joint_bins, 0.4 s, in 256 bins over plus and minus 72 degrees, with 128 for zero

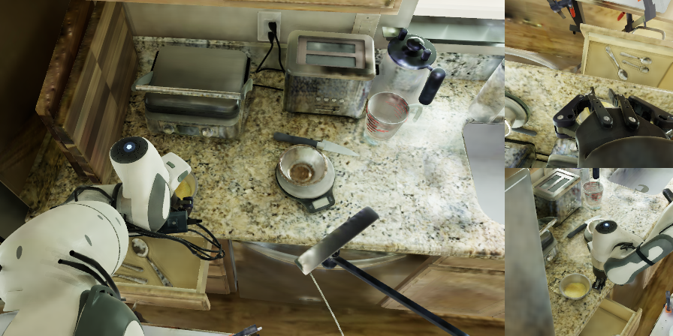R joints -2 -18 13 -161 2 146 -1, 373 54 87, 4 -5 -100, -14 99 -5, 37. Camera -30 -193 1040, 51 5 -86, 8 -100 -1

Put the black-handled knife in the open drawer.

112 137 127 149 120 117 162 137
